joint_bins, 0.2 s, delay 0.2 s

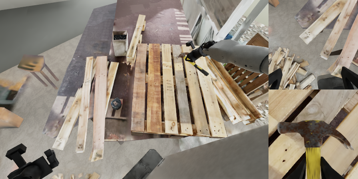R joints 17 -67 5 65 -59 -28 18, 432 -769 160, 48 -5 -87, -10 -100 1, 23. L joints -2 65 -28 -129 90 37 -49, 446 259 323, 56 -9 -82, -16 -99 0, 90. Torso joints -57. Base. Head -42 60. Camera 185 5 912, 37 -34 -87, -68 -74 0

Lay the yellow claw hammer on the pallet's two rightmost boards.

145 136 104 142 114 118 99 0 128 128 128 128 128 128 128 253 128 128 128 128 128 128
